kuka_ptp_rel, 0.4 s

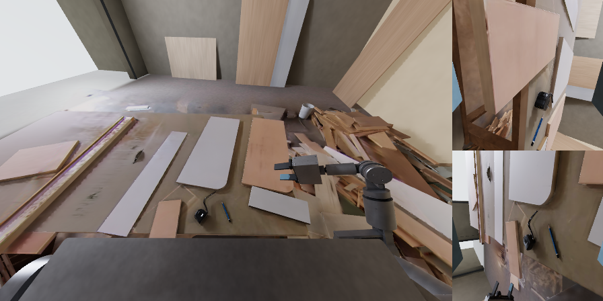R joints 125 -76 81 104 66 -91 -133, 419 -256 270, 30 80 -52, -3 -54 -84, 82. L joints -4 -107 118 -102 -7 -48 -55, 43 297 77, 90 9 -42, 42 5 91, 82. Torso joints 54. Base. Camera 74 0 754, 71 -1 -71, 0 -100 1

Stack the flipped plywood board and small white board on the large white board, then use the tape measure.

L: PTP_REL {A1 -13.73, A2 3.79, A3 0.55, A4 19.29, A5 -6.73, A6 -15.64, A7 1.54}
L: GRIP(71.5)
